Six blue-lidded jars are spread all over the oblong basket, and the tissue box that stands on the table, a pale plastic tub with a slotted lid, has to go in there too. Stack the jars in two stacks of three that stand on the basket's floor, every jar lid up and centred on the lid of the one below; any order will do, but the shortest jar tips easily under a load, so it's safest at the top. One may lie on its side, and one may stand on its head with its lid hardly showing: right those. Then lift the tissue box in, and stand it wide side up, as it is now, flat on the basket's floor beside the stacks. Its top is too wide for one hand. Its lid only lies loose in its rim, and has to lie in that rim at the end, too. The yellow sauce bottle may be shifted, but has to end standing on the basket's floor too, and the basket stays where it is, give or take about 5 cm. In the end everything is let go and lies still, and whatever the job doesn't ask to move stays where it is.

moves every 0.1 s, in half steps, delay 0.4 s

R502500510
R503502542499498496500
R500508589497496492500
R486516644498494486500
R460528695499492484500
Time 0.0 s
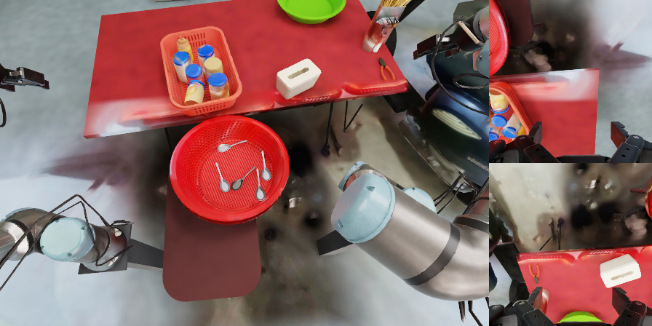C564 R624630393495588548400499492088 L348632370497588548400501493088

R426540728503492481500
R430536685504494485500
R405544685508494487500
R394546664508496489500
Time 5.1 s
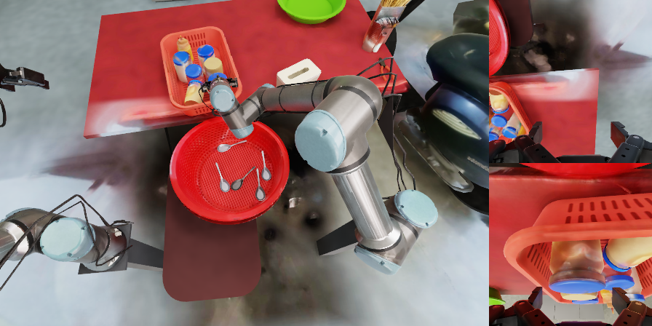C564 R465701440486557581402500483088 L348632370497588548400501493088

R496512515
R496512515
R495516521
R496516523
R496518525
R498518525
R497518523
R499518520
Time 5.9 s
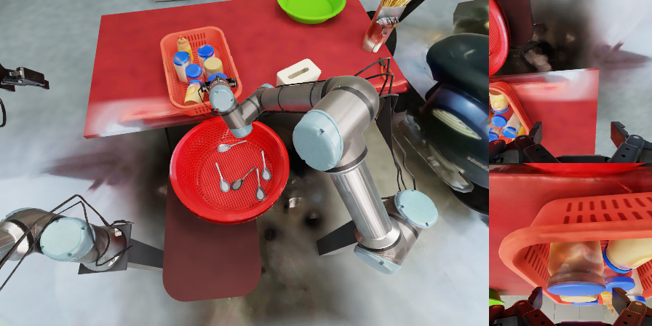C564 R464702442486558581402500483088 L348632370497588548400501493088

R499516518
R499514518
R499512516
R499512516
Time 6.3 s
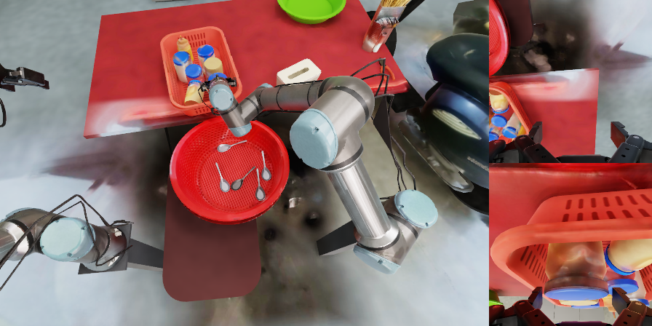C564 R464704444486558581402500483088 L348632370497588548400501493088

R498510514
R500510512
R500508512
R500508510
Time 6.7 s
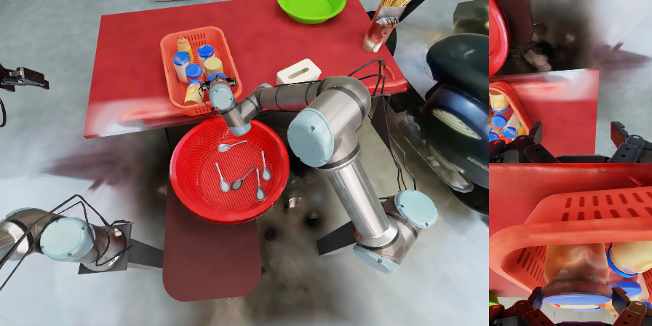C564 R464706446486558581402500483088 L348632370497588548400501493088

R500506510
R501506508
R501504506
R501502504
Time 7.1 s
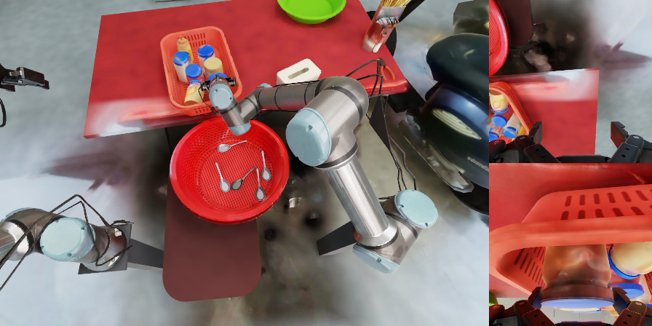C564 R463707448486558581402500483088 L348632370497588548400501493088

R501502504500500500460
R501502504500500500460
R501502504500500500460
hold
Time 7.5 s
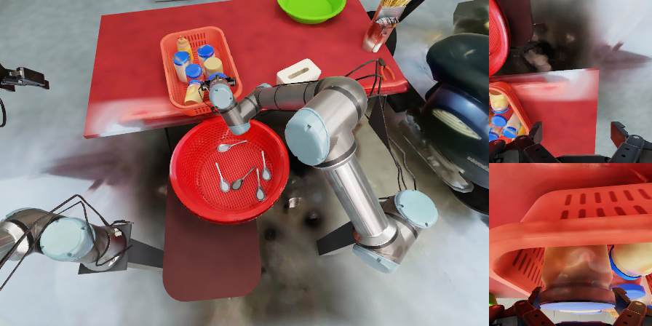C564 R463708448486558581402500483088 L348632370497588548400501493088

R502494502500500500460
R502486500500500500460
R502486500500500500460
R502486500
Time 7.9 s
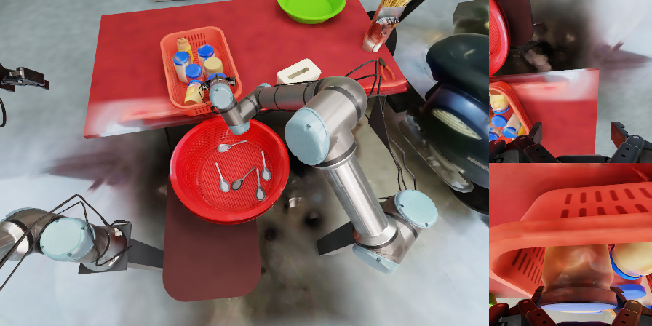C564 R463708449486557581402500483082 L348632370497588548400501493088

R500486500
R500488498
R500490498
R500494498
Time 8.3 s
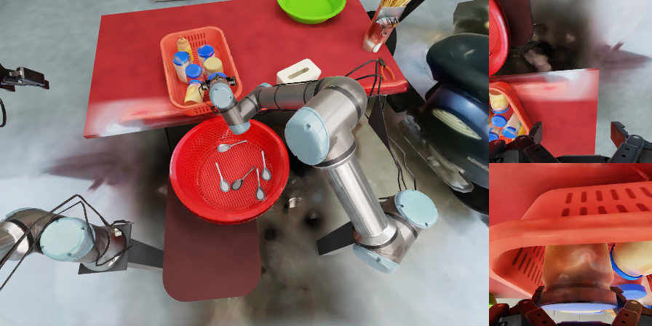C564 R463708449486558580402500483082 L348632370497588548400501493088

hold
hold
hold
hold
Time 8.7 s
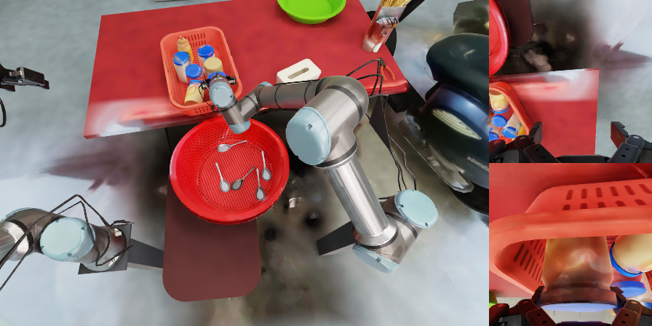C564 R463706449486558581402500483082 L348632370497588548400501493088

R496478503
R493418507
R491340509
R493268507
R497298505
R504288497
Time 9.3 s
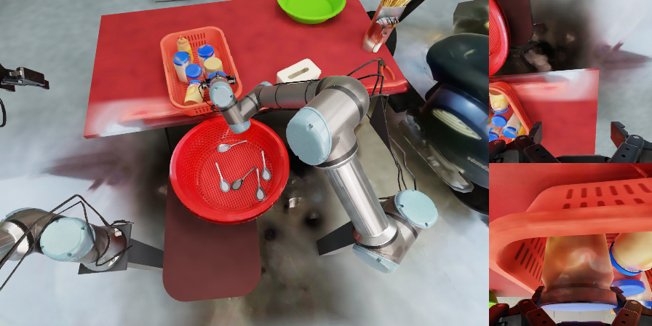C564 R463705449486558581402500483082 L348632370497588548400501493088

R507324493
R507372493
R505416495
R504454497
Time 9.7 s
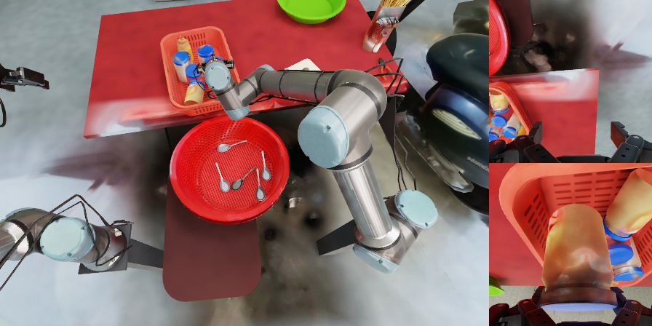C564 R462684450486558581402500483082 L348632370497588548400501493088

R502476498
R500488500
R500494500
hold
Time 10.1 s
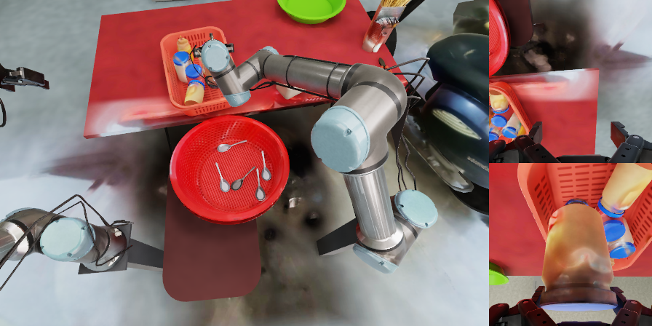C564 R463667449486558581402500483082 L348632370497588548400501493088

hold
hold
hold
hold
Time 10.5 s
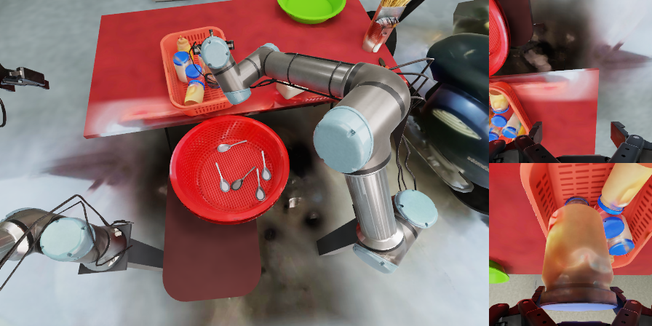C564 R463664449486557581402500483082 L348632370497588548400501493088

hold
R500504500
R500504500
R500506500
R492508511498496500490
R472514543496488499490
R445522590494474499490
R423528640492460499490
R407536679494446501490
R406540703496436501490
R417538707500432502490
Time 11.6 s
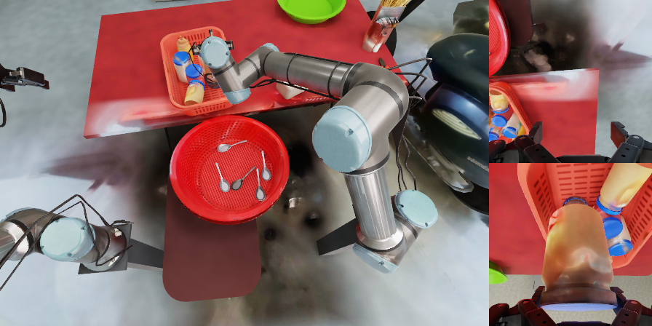C564 R462665450484558580402500481082 L348632370497588548400501493088

R436534696505432503490
R457528667509440505490
R475520625509452505490
R488510581507468503490
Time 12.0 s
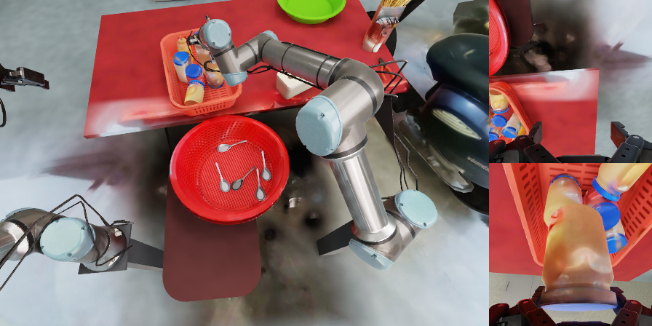C564 R451670470469560573408499461082 L348632370497588548400501493088

R497504547505482503490
R500500524502490502490
R502498514
R501498508
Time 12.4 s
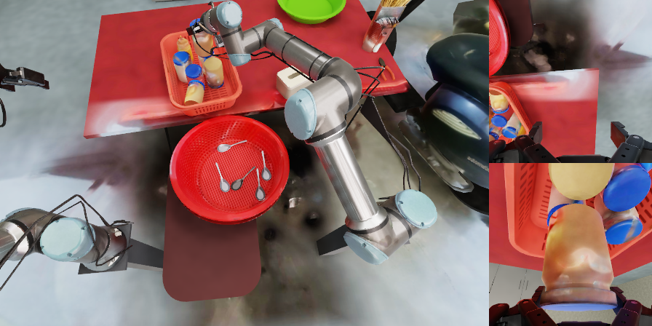C564 R444674490450558564421499439082 L348632370497588548400501493088

R503498504
R503498504
hold
hold
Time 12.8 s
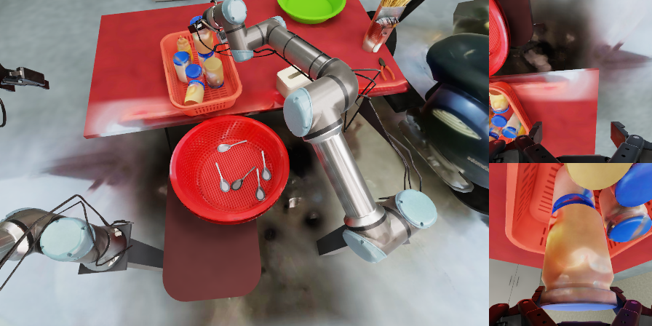C564 R444675494446557562424499435082 L348632370497588548400501493088

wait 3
R498506498
R498514498
R498518498
R498522498
R498520498
R498518498
R498514498
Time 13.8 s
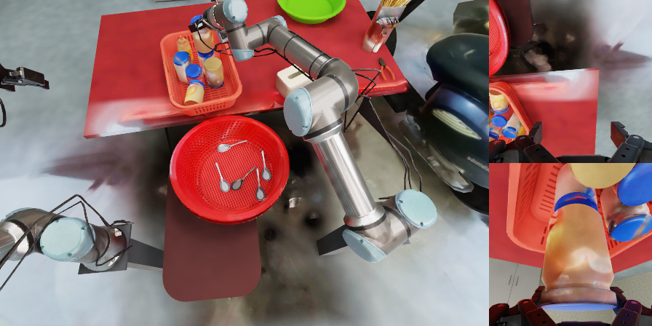C564 R444675495445557562425499434082 L348632370497588548400501493088

R498510498
R498508498502500500514
R498506498502500500506
R497504496502500500506
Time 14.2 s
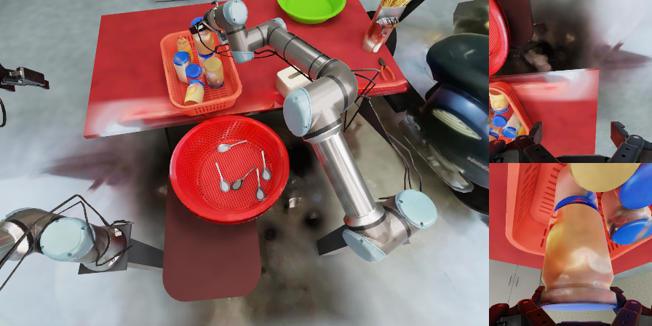C564 R444677495446557562425499434082 L348632370497588548400501493088

R497502496500500500506
R500500498500500500506
hold
R507492493
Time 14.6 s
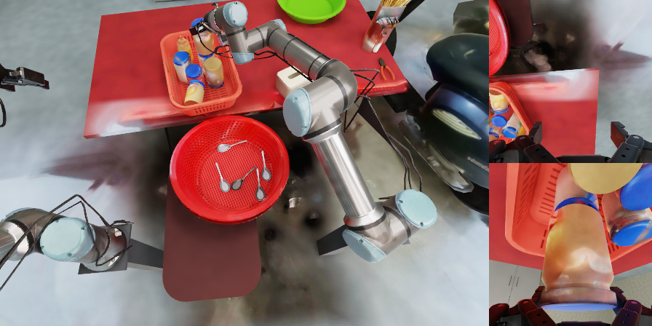C564 R444678495446557562425499434082 L348632370497588548400501493088

R514484486
R521474479
R524468474
R526468474
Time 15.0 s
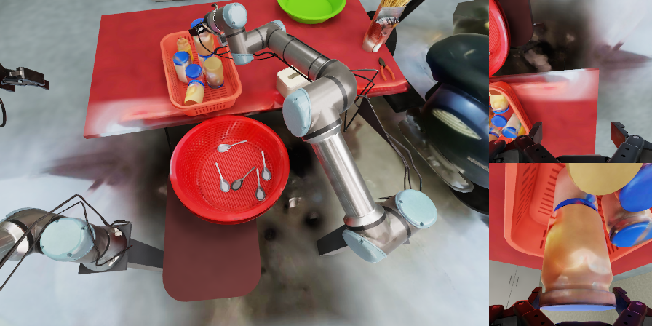C564 R444678495446557562425499434088 L348632370497588548400501493088

R527466476
R527462476
R525460478
R525458478
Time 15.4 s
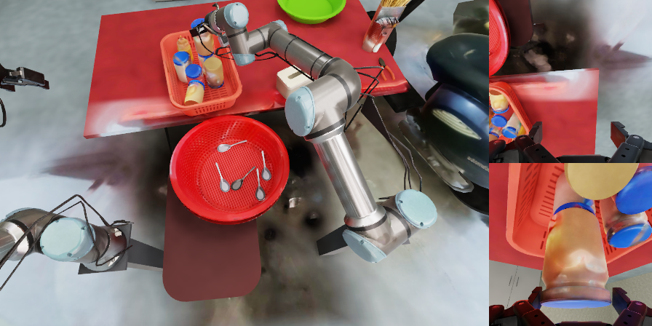C564 R446677492446557562425499434088 L348632370497588548400501493088

R520464483
R515472490
R509482494
R506488499
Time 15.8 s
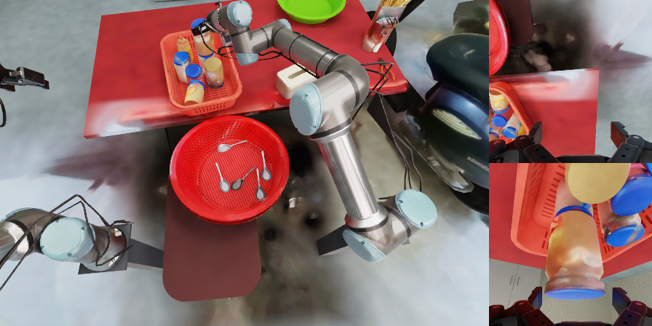C564 R449673489446557562425499434088 L348632370497588548400501493088

R504490501
R504492501
R504494501
R502496502
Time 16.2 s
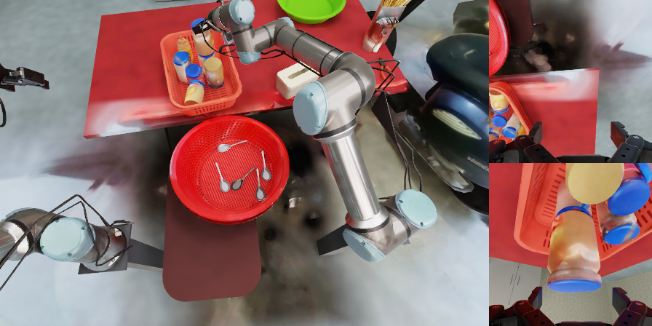C564 R450670487446557562425499434088 L348632370497588548400501493088

hold
hold
hold
hold
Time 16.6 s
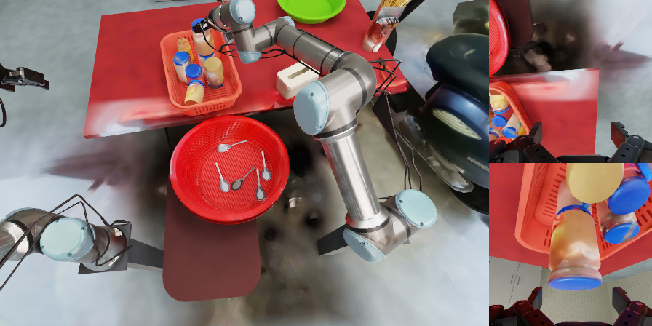C564 R451669487446557562425499434088 L348632370497588548400501493088

R505520491497496496500
R519572465492486489500
R539636427487472482500
R559688387480462475500
R572704363478456475500
R559660385483466480500
R549626401486472486500
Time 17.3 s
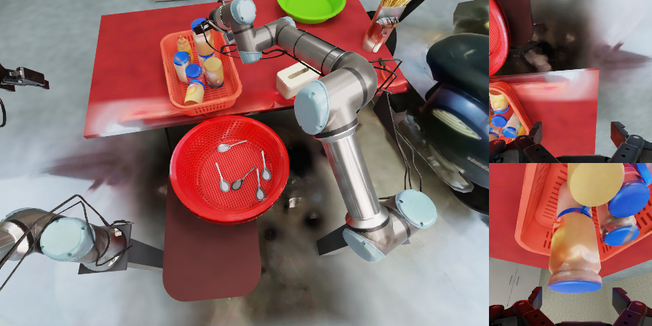C564 R451672486445558560426500433088 L348632370497588548400501493088

R532578434491482491500
R520546460493490495500
R511524478498494498500
R506512489
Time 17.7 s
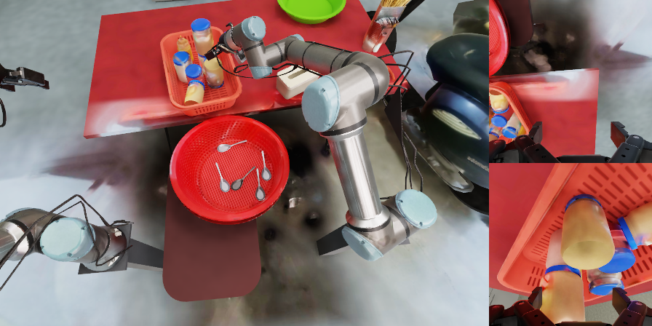C564 R459694473443568546437501422088 L348632370497588548400501493088

R503506493
R501504496
hold
hold
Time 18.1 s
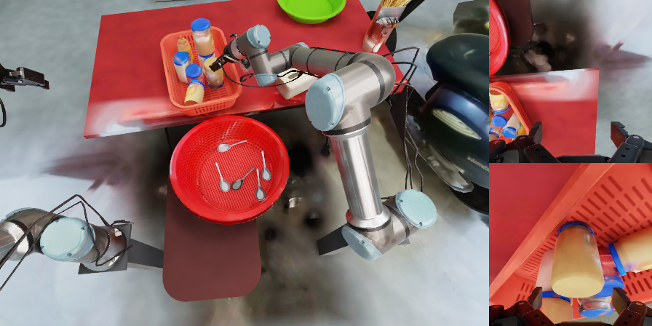C564 R461701467443571541442500419088 L348632370497588548400501493088

hold
hold
hold
R495506505
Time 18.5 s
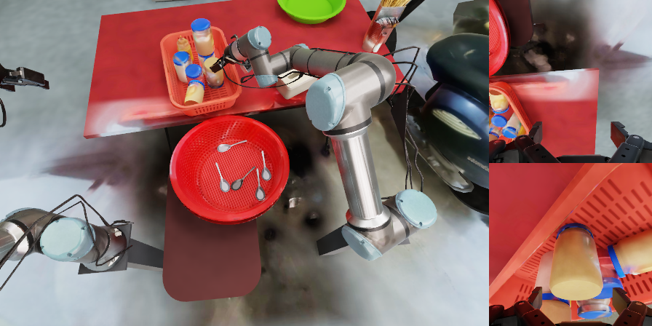C564 R462702466442571541443500418088 L348632370497588548400501493088

R489514508
R484524513
R480534515
R476538514
R476536514
R478536514
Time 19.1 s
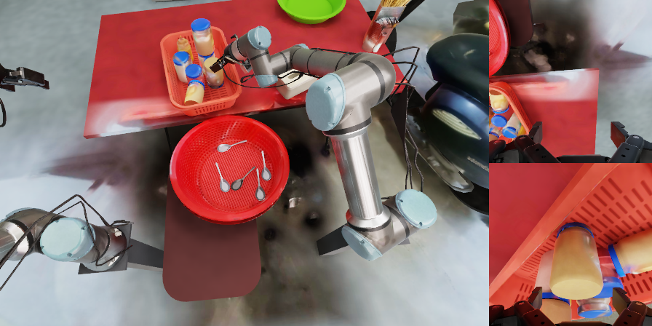C564 R462702466442570541443500418088 L348632370497588548400501493088

R481530511
R483528511
R485526508
R485524508
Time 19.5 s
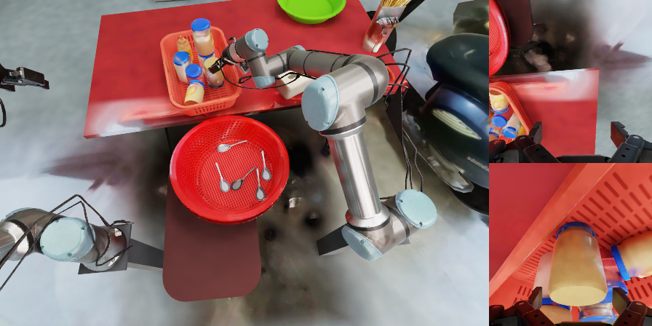C564 R459705468442570541442500418088 L348632370497588548400501493088

R485524506
R487522506
R487520506
R489520506
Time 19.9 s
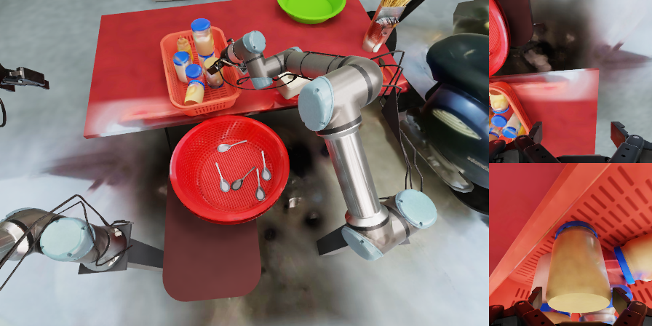C564 R457708470442570541442500418088 L348632370497588548400501493088

R489518506
R491518506
R490516504
R492516503
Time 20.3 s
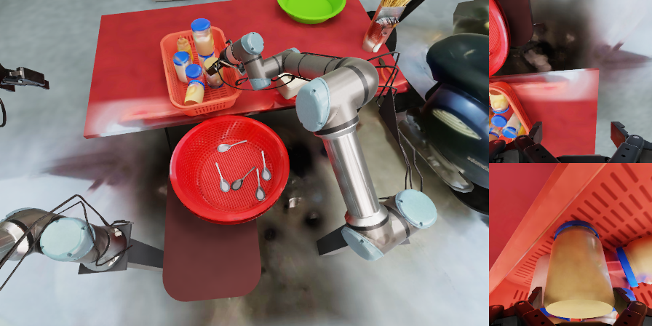C564 R456710470442570541442500418088 L348632370497588548400501493088

R492514503
R492514501
R494512501
R496510501
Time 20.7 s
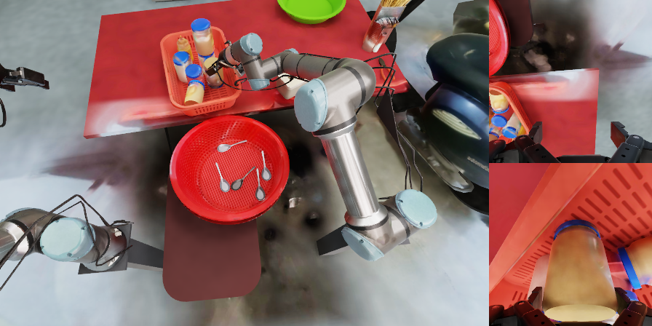C564 R455711471442570541442500418088 L348632370497588548400501493088

R496510501
R496508499498500498460
R498508498498500498460
R498506498498500500460
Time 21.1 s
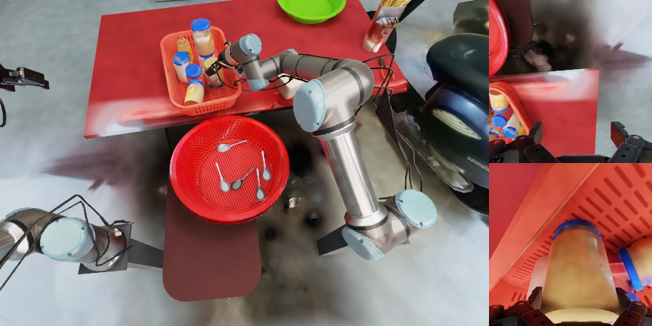C564 R454712472442570541442500418088 L348632370497588548400501493088

hold
R500494500500500500460
R500484500500500500460
R500484500500500500460
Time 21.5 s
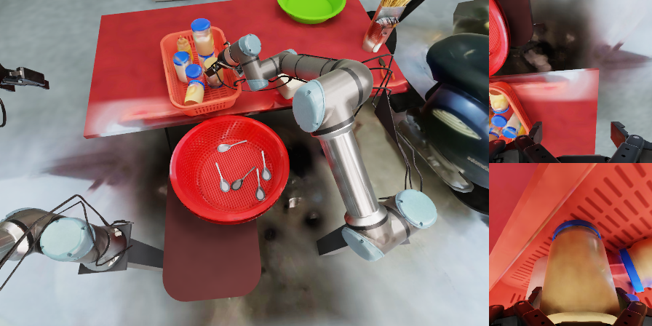C564 R454713472442571541442500418083 L348632370497588548400501493088

R500484500500500500460
R500484500
R500486500
R500486502
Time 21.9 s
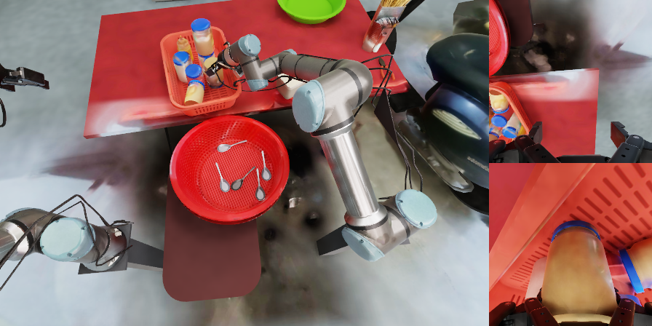C564 R454714472442571540442500418074 L348632370497588548400501493088

R500486502
R500488502
R500490502
R500494502
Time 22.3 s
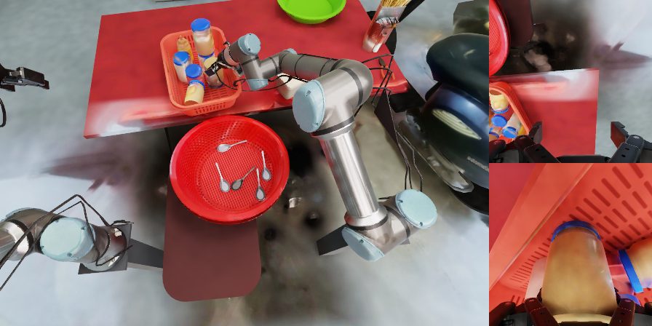C564 R454713472443572540442499418074 L348632370497588548400501493088

hold
hold
hold
hold
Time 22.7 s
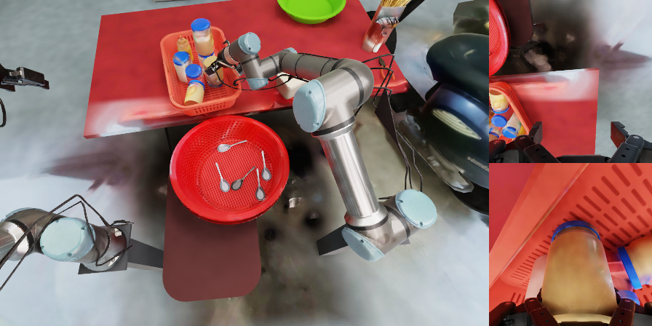C564 R454712472442571540442500418074 L348632370497588548400501493088

hold
R503496495498504502490
R508478487495512509490
R516452473489524520490
R527424455483536531490
R537400438476546542490
R544384422472552551490
R549378411468554556490
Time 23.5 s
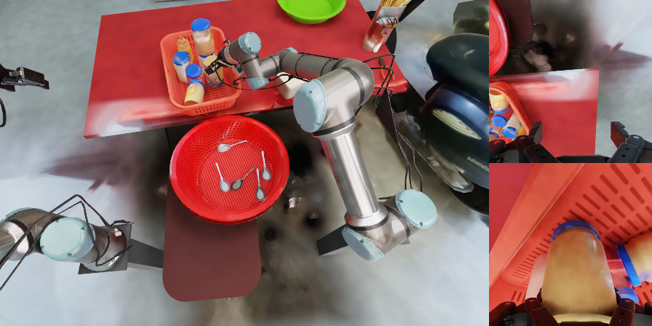C564 R454710471442570541441498419074 L348632370497588548400501493088

R550382407468552556490
R547398414472546551490
R540422431476534540490
R527450453484522527490
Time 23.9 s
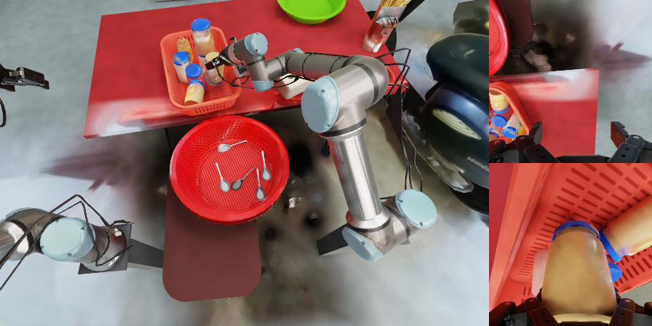C564 R458699465439565546429482431074 L348632370497588548400501493088

R516472471490512516490
R510486484495506509490
R505494491497504505490
R503498495
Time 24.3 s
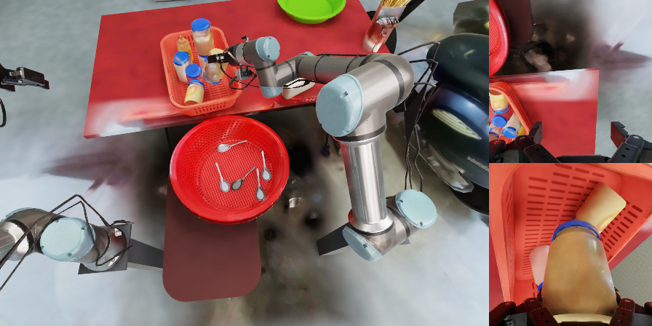C564 R463686455435557551424459449074 L348632370497588548400501493088

hold
hold
hold
hold
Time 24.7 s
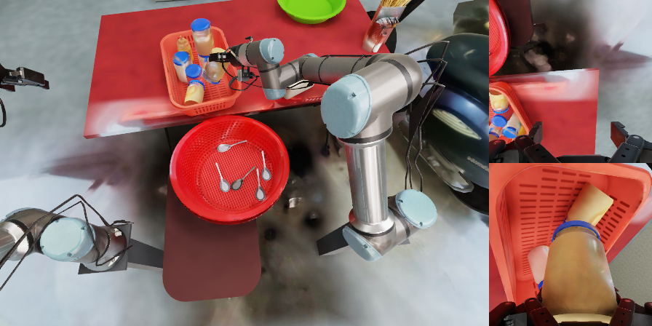C564 R465684453434555552425454453074 L348632370497588548400501493088

hold
hold
R498500500
R492498503499504504490
